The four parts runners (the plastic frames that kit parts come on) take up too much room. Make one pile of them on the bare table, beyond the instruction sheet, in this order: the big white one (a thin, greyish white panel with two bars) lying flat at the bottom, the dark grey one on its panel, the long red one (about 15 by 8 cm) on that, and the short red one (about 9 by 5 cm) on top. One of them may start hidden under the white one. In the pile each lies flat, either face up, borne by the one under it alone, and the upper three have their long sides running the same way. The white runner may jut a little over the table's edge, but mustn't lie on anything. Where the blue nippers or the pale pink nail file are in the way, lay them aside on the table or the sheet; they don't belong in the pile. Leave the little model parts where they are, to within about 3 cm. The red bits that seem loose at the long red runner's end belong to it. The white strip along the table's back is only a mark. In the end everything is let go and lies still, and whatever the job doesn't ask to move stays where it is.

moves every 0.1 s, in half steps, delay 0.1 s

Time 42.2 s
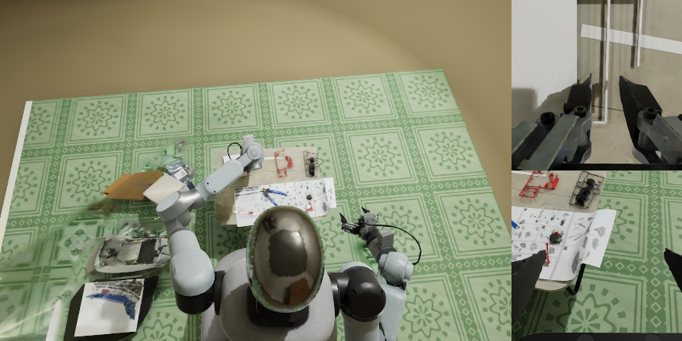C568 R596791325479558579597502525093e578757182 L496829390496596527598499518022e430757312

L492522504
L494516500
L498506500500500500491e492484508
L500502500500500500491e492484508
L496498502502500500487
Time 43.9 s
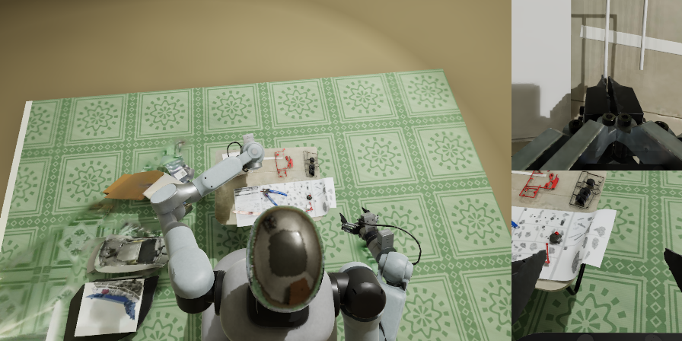C568 R596791325479558579597502525093e578757182 L496826390496596527598499518003e426748317

hold
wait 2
L502498498500510500498
L506500494500522500498
L507500488500540498498e466460506
L511500483500552498498e458448508
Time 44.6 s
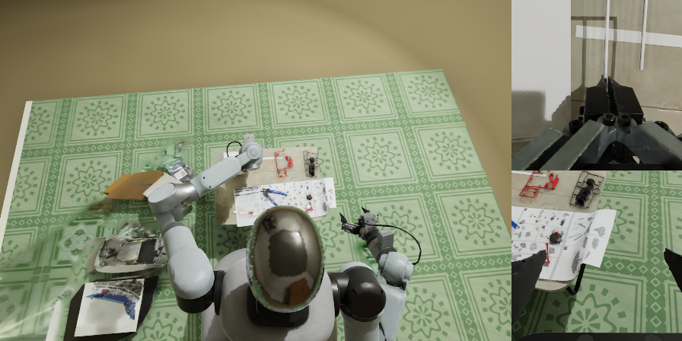C568 R596791325479558579597502525093e578757182 L497826389500596527600499506003e424745317

L505496482500556500498
L513498477498560500498
L511500477498560498498
L503498484500558500498
L495500484502558504498
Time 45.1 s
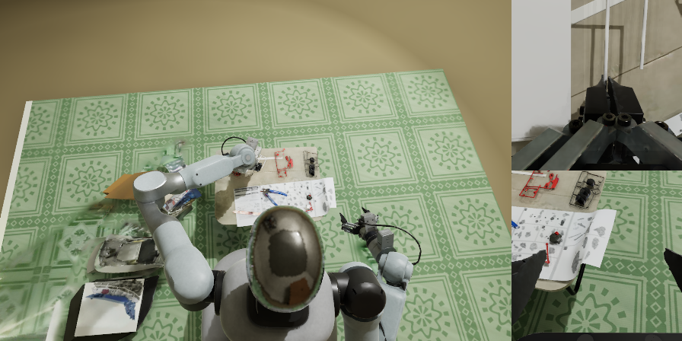C568 R596791325479558579597502525093e578757182 L502826384517596522589495456003e416725322

L501502480500558502498
L505502480500558500498
L503502482500558500498e525444519
L505504484500554500498e535446520
L503502490500550502499
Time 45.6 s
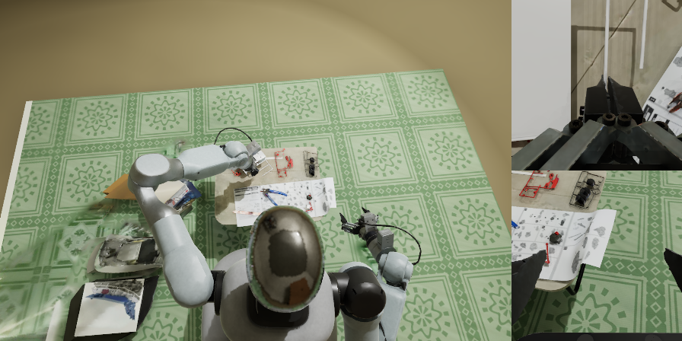C568 R596791325479558579597502525093e578757182 L504826378527596510554494416002e420704329

L500506492500540502498
L504506494500534500499
L504508494500530500498e539472516
L504508496500526500498e541472516
L498522500502516502498
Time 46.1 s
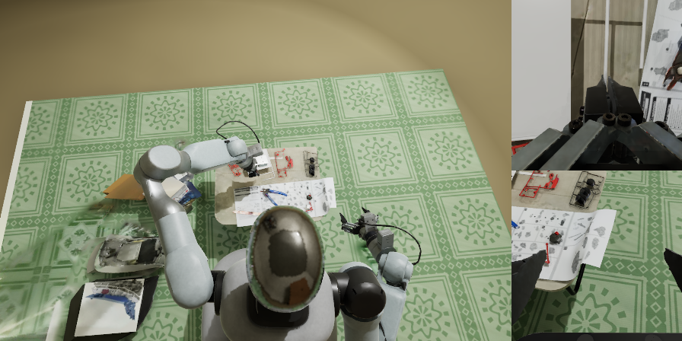C568 R596791325479558579597502525093e578757182 L506827375530596500523493403002e428697333

L496536502502510502499
L498538498
L500532500
L500518504500500500518
L500508502500500500518
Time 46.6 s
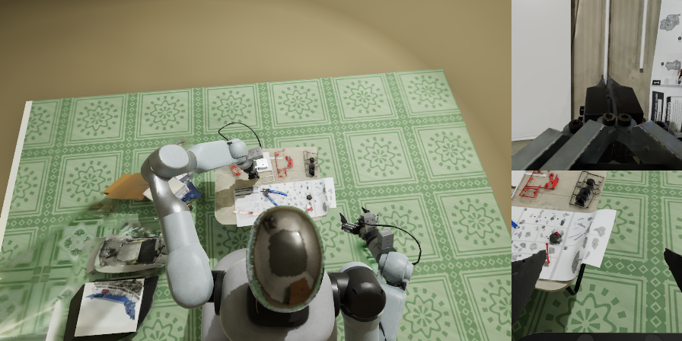C568 R596791325479558579597502525093e578757182 L505834375529596498516493402003e433699334

L500502502500500500515
L500506496500500500506
L498506498
L496506496e508496502
L496506496e508496504
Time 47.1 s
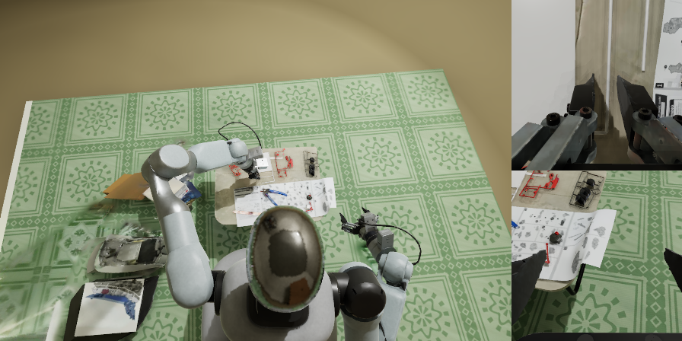C568 R596791325479558579597502525093e578757182 L506834376530595499517493402018e433699334

L496506496
L496506496
L496506498
L496506498
L496506496
L496506496
L496506498
L496506496
L496506496
L496506496
L496506496
L496506498
L496506496
R493508518496502498500 L496486496
R486516539490504499500 L496464496
R470520568486504499500e706448535 L498434502500496500500
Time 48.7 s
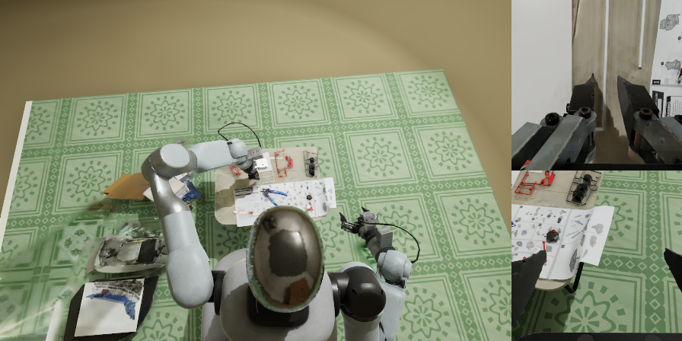C568 R596793327481561577597502523093e584757185 L505832375529596498516493402018e432697334

R465526584482504497500e815384577 L496420504500494500500
R454554583470504494500e849358653 L480434503502480498540
R449574587462504492500e801386724 L464454500504466496540
R453580593457506488500e735418771 L442474493502454496540e432476460
R465580596459508484500e662446783 L438476493502448496523e433476456
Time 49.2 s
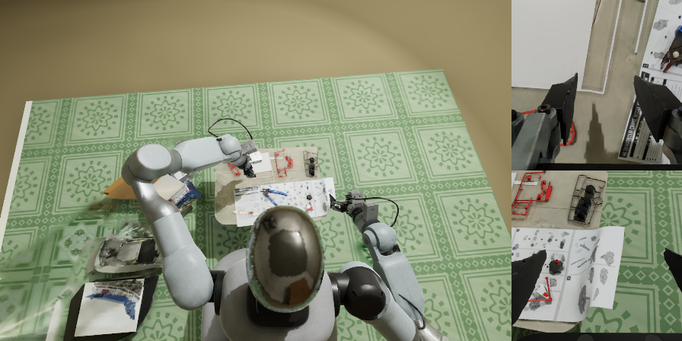C568 R587796347482568572598507518093e627746206 L498818376530595506536494407052e421688328

R481568597463508482500e593468765 L428478496502444496511
R488556601469508484500e539484736 L427478492502444496500
R482546607471510488500e504492718 L430476494502444496500
R476544613471508490500e482490711 L434474494504444494500e445488447
R472540618473508489500e463484702 L432476498504442494500e451488449
